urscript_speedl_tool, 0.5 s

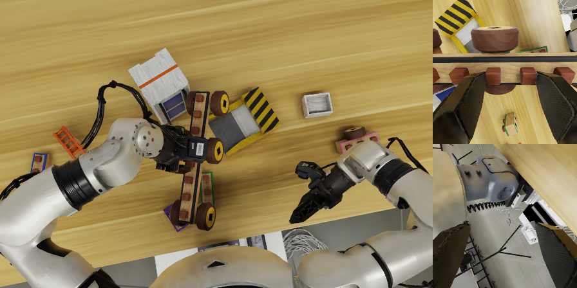R 167 755 7, -60 57 -55, 42 82 39, 62. L -50 672 115, 41 91 0, -12 6 -99, 45. Camera 894, 0 98 20, 100 0 0

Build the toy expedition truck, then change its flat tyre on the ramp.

speedl(in_tool([0.001, 0.000, -0.001, 0.00, 0.00, 0.00]), a=5) # right
rq_move(51) # right
speedl(in_tool([-0.074, 0.061, -0.079, -0.16, -0.19, 0.55]), a=5) # left
rq_move(255) # left
